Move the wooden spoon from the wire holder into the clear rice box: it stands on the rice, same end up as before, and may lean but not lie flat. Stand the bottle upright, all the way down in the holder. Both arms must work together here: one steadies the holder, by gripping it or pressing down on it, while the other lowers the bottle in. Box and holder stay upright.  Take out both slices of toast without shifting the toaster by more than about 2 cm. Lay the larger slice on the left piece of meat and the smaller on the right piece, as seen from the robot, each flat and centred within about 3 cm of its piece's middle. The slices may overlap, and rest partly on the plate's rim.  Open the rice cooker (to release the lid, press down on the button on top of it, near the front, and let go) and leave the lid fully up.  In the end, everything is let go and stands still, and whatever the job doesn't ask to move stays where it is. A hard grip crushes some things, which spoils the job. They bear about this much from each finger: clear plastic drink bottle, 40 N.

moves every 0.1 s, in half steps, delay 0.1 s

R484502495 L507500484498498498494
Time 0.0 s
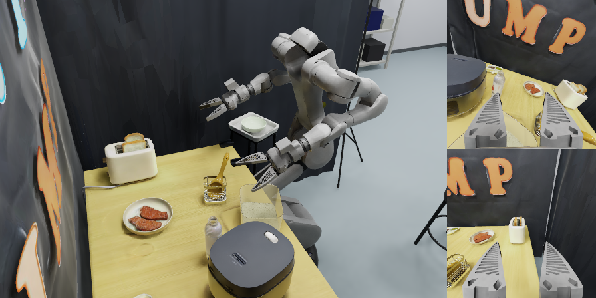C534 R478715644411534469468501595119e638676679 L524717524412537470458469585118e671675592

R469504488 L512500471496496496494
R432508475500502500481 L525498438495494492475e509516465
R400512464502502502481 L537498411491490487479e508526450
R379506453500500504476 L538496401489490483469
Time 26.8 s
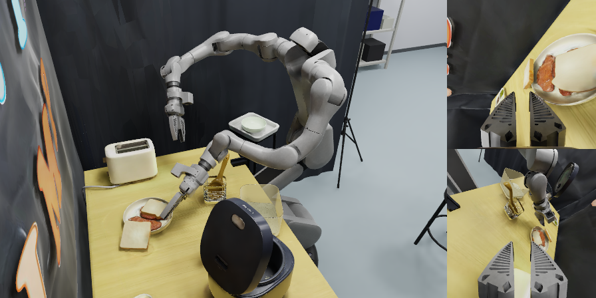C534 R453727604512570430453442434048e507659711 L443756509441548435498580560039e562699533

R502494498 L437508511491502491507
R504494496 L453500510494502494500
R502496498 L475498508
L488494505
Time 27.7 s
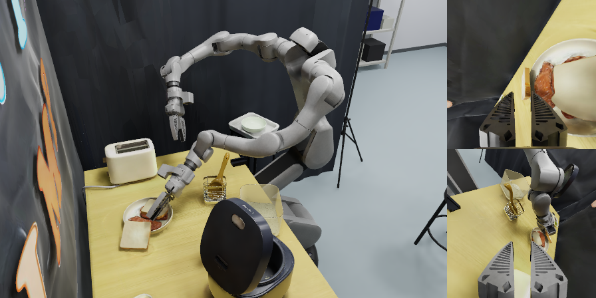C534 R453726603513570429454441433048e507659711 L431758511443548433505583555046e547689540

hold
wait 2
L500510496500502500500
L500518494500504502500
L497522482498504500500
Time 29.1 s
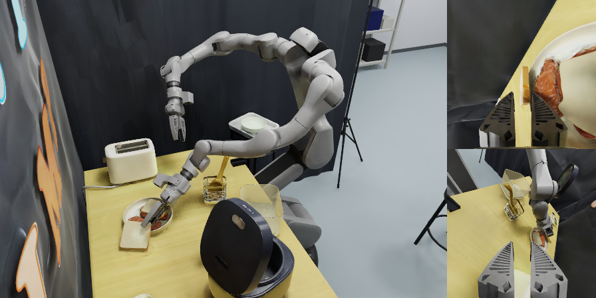C534 R453726603513570429454441434048e507659711 L426765504441547434506584554046e544685540

L498500500500500500460
L498500500500500500472
L500500500500500500487
L500500498500500500487
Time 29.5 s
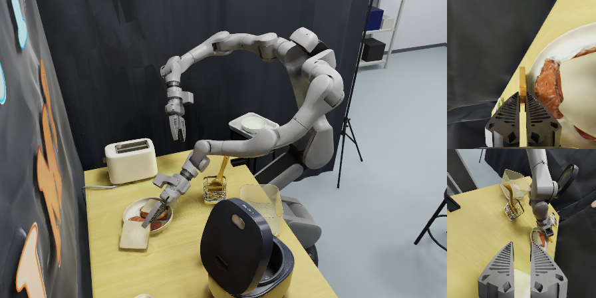C534 R453726603513570429454441434048e507659711 L426765504441547434506584555014e544685541

L500500498500500500487
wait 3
L502488506
L501476512
L507466515
L509458517
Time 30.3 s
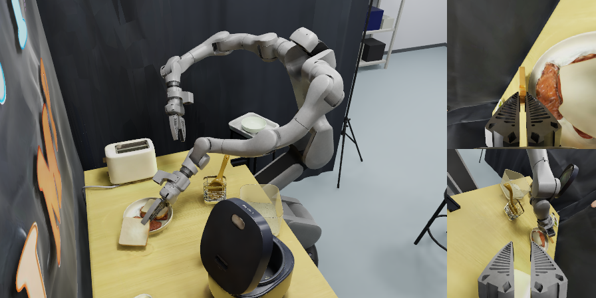C534 R453726603513570429454441434048e507659711 L426761507441547435506584555014e545685540

L512460527500500500490
L515466535
L521484546500502500490
L522496554502504500490
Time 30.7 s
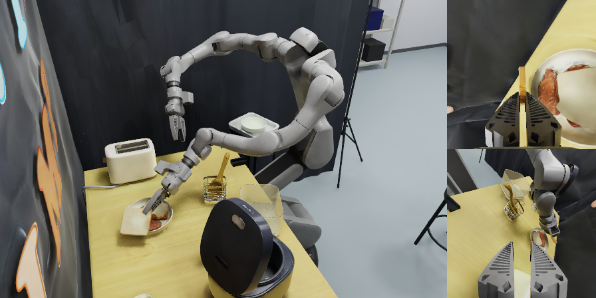C534 R453726603513570429454441434048e507659711 L427753513440547435506584554014e546687539

L524504558502504500490
L524504558500504500490
L520504548
L517504535502502498490
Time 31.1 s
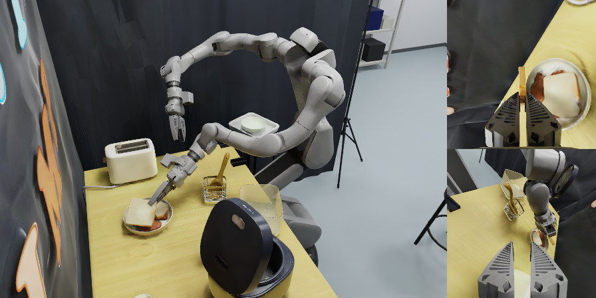C534 R453726603513570429454441434048e507659711 L431753524437546437507583555014e549692542

L511504517
L506504504
L504504498
L504504498
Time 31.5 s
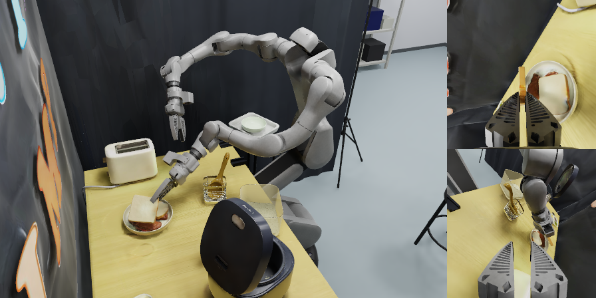C534 R453726603513570429454441434048e507659711 L432753528437547438508583556014e550693543

L504504498
L504502498
L504502498
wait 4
L498510498
L498520498
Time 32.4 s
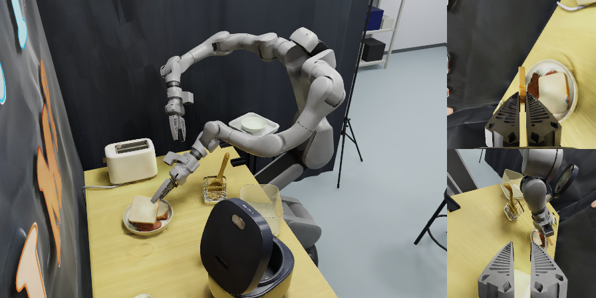C534 R453726603513570429454441434048e507659711 L433753527437547438508583555014e550693543

L496524498500500498490
L496524498
L494518498
L494516500
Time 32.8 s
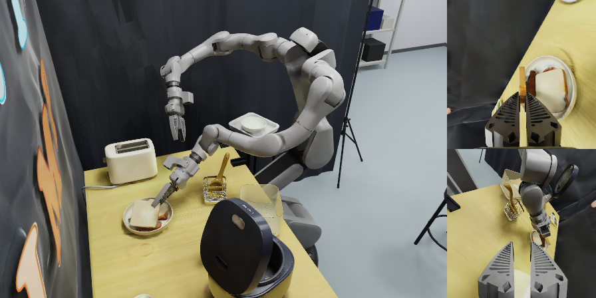C534 R453726603513570429454441434048e507659711 L433758526439548437509583555014e550693544

L495516510500500500514
L498518522500500500514
L499512534502502502519
L499508536502502502510
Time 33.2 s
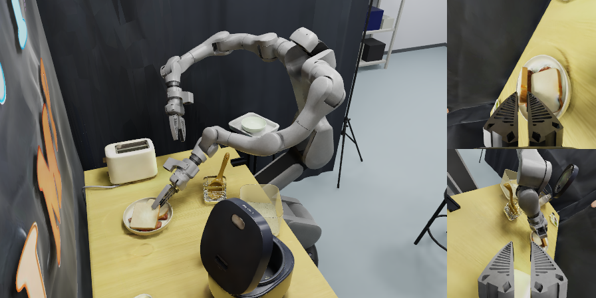C534 R453726603513570429454441434048e507659711 L433762528439548437509583555026e549693546

L501504536500500502505
L501500538
L501498538
L500498532
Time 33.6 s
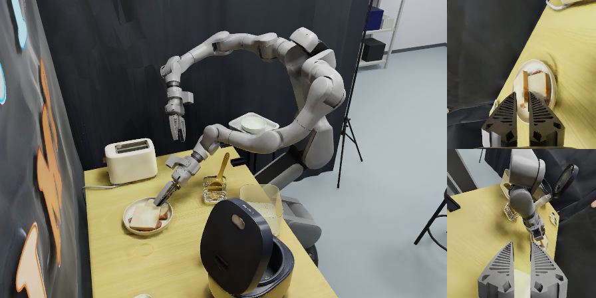C534 R453726603513570429454441434048e507659711 L434763535438548438509583555032e549694551

L499500516
L500500504
hold
L498496500
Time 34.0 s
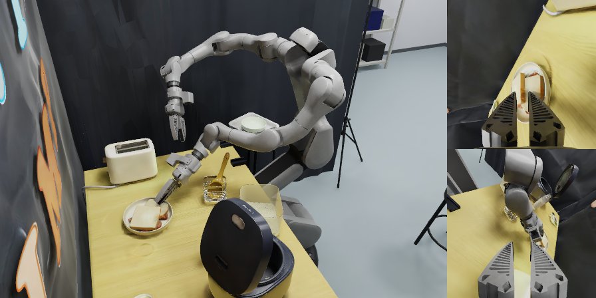C534 R453726603513570429454441434048e507659711 L434763538438548438509583555032e549694553

L496496498
L496496498
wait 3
L502484504
L506468506
L526458498508496507500
L541454489513492513500
R504500498 L558460478520488522500
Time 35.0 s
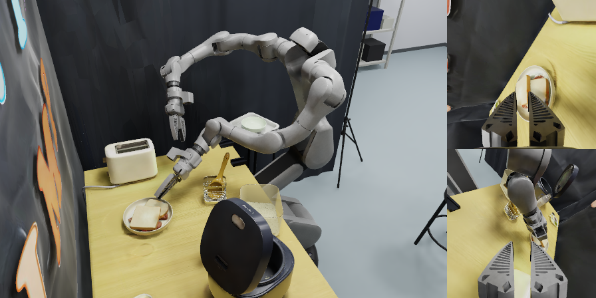C534 R453726603513570429454441434048e507659711 L436754539437547438503581559032e553697551

R506502494 L566468475526486526500
R517504489502494500500 L581476464534482533500
R523508488504490500500 L587482458541480539500
R554510470506480500500 L602484452547480544500e676562511
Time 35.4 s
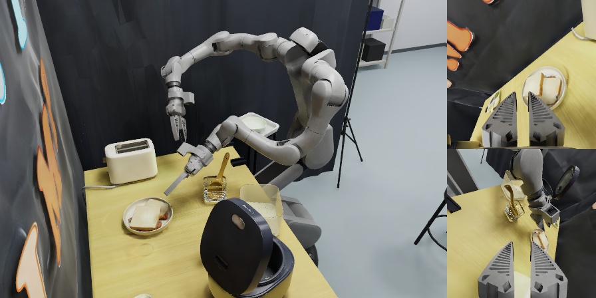C534 R455726602515570430455442432048e506659711 L448745531434545440478565573032e574709547

R582514456510470499500 L608482448551480548500e689548524
R601516443512464499500 L616484451547484542500
R609518438512460501500 L618480449541488535500
R611520438512460503500 L618474447532496528500
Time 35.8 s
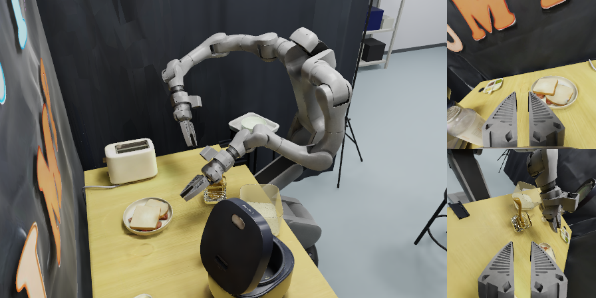C534 R471728593529574440471446421048e502659704 L468738517428541445451526583032e608716548

R609520440514460503500 L616472447524500522500
R596518447512466503500 L614472446515506515500
R582516454508472503500 L612472446507508511500
R556514470506480502500 L602476456506510506500
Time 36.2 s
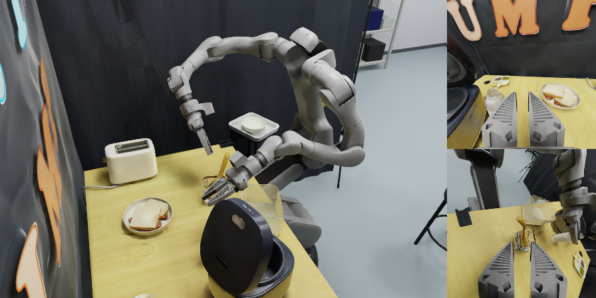C534 R491731582541579454494452412048e496660693 L491730503421536450449505586032e640709548

R536510481506486502500 L589482465506510504500
R517508491504494500500 L562490481504506504500
R506506498 L539498491
R502506502e498488502 L518500499
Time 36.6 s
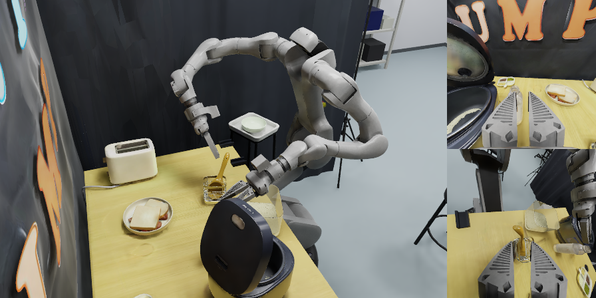C534 R498732579543581460502454411048e493660688 L506725494418534455452502588032e659697549

R502506502e498488502 L506500504
L500500506
L500500506
L500500504
